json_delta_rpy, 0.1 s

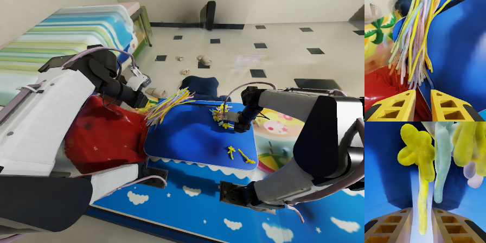R 316 -211 14, -7 1 -100, 98 -16 -7, 18. L 297 256 211, 38 -18 -91, -43 -90 0, 15. Camera 48 7 562, 43 15 -89, 17 -98 -8

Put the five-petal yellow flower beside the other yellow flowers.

{"right": {"rotation": {"roll": 0.0, "pitch": 0.0, "yaw": 0.2}, "grip": 0.12}}
